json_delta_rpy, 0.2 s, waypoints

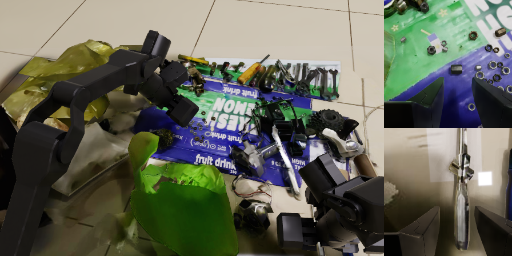R 179 -243 22, 23 0 -97, -5 -100 -1, 31. L 529 50 52, 35 -39 -85, -74 -68 1, 25. Camera -140 -9 699, 68 2 -73, 1 -100 -2

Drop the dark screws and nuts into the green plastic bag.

{"right": {"position": {"x": 8.9, "y": 5.5, "z": 42.6}, "rotation": {"roll": 0.4, "pitch": -1.5, "yaw": 2.8}, "grip": 0.37}, "left": {"position": {"x": 8.5, "y": -10.7, "z": -21.3}, "rotation": {"roll": -0.1, "pitch": 0.1, "yaw": 2.4}, "grip": 0.30}}
